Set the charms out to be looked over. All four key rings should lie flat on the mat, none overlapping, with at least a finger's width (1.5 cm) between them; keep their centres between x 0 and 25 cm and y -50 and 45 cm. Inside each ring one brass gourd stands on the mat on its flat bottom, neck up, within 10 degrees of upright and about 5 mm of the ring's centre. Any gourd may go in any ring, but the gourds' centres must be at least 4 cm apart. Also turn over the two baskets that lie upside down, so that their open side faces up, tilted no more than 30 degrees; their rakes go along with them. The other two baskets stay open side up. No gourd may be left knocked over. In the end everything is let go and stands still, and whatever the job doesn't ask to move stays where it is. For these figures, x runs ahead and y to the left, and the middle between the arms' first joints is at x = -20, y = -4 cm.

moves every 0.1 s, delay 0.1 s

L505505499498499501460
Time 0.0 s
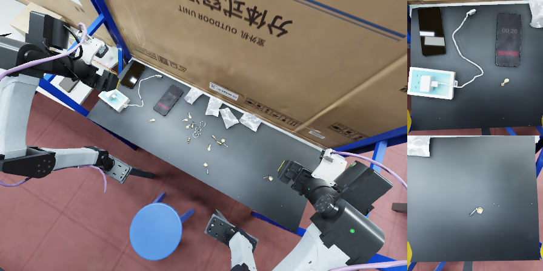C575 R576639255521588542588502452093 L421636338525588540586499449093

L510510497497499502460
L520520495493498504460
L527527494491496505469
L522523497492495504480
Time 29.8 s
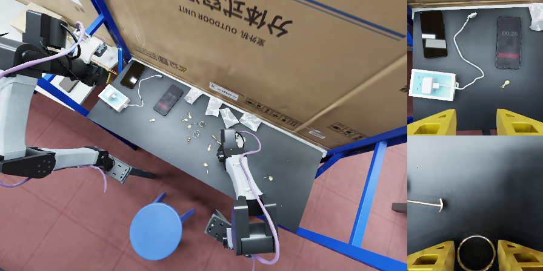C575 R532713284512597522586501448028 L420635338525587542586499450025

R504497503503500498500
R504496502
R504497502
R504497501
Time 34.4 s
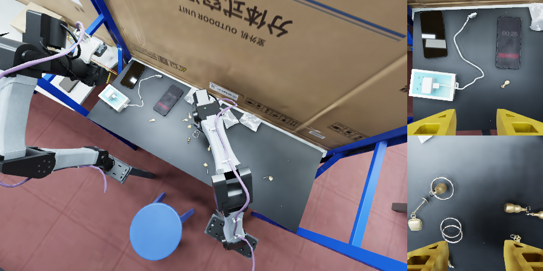C575 R504696311502599514581507441037 L420635338525587542586499450025

R478525492487504502500
R480524495488503502500
R482528492489503501500
R484530489489502501500
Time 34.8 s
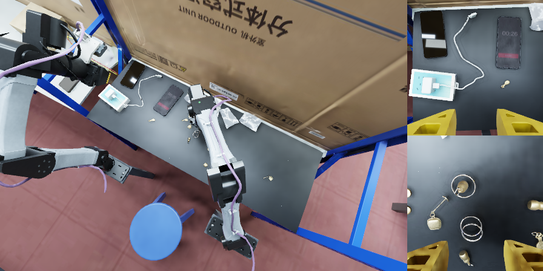C575 R500697314500599510579506439037 L420635338525587542586499450025

R486530489490502501500
R487530491491502501500
R489530491491502500500
R489530491492501500500
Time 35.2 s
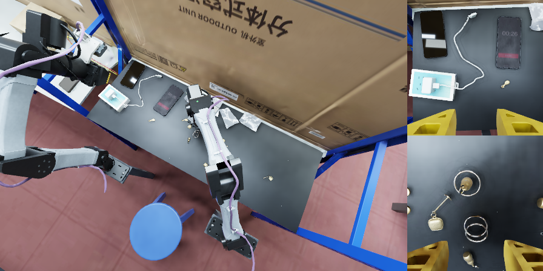C575 R499699313499600508579505439037 L420635338525587542586499450025

R490531490492501500500
R490529490493501500500
R491527490493501500500
R491528490493501500500
R491528490493501500500
R491527490493501500500
R491528490493501500500
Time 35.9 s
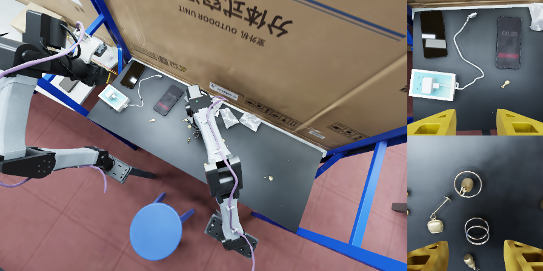C575 R498701313499600507579505438037 L420635338525587542586499450025

R492525491494501500500
R495517494496501500500
R498506499
R500498503
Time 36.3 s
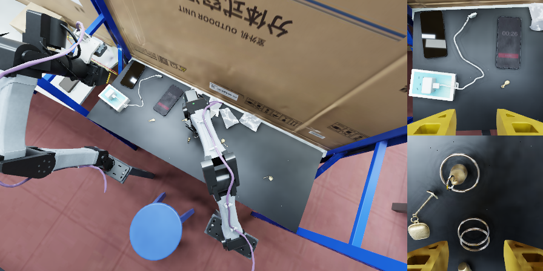C575 R496708310500600500578500438037 L420635338525587542586499450025

R501497503
R501498502
R501497502
R501497501
R501497501
R501498501
R501498501
R501498501
R501498501
R501498501
R500498501
R500498501
R500498501
R500498501
R500498501
R500501501500493500500
R501504501500487499500
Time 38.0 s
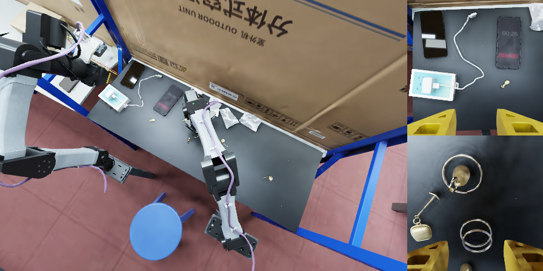C575 R496708310499600500578501438037 L420635338525587542586499450025

R500507501500484499500
R500510501500483499500
R500512501500487500500
R501515500499491499500
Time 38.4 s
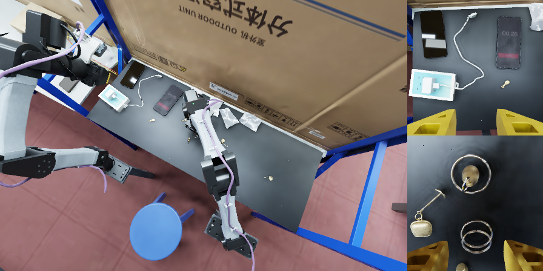C575 R496708311499600501585501447037 L420635338525587542586499450025

R501516498499495499500
R501518496498497499500
R502518495497497499500
R502516496498498499500
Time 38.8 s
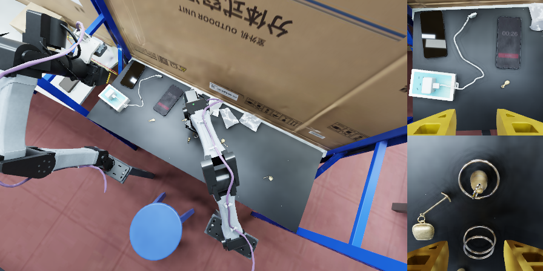C575 R496709312499600502587502450037 L420635338525587542586499450025

R502516497498498499500
R502516496497498499500
R502514496497498499500
R501514496497498499500
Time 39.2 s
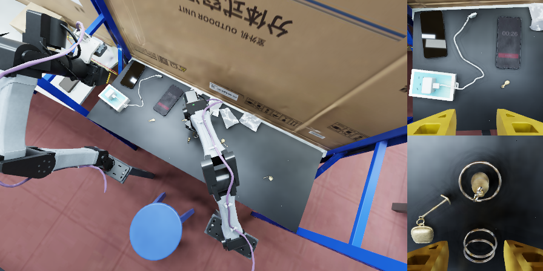C575 R496710312499600503587503451037 L420635338525587542586499450025

R501514495497498499500
R501514495497498499500
R501513496497498499500
R501510496
R501505498
